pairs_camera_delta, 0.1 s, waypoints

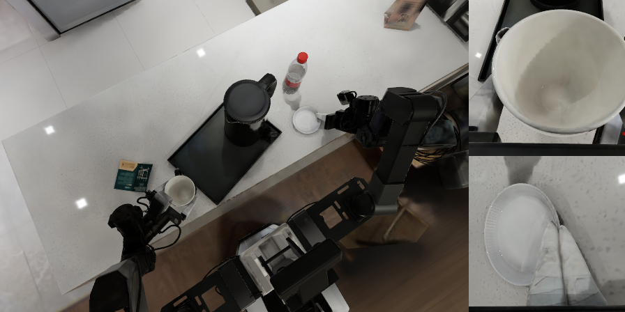R 315 -149 992, -58 -34 74, 82 -22 54, 3. L -157 108 802, 54 -61 58, 81 57 -14, 89. Camera 955, 0 -23 -97

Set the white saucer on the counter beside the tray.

R: position x=+0 y=+4 z=+3 rotation rx=-1.4 ry=+0.1 rz=-0.2 grip=-3 | L: position x=+0 y=+0 z=+0 rotation rx=-0.3 ry=+0.0 rz=-0.3 grip=-41
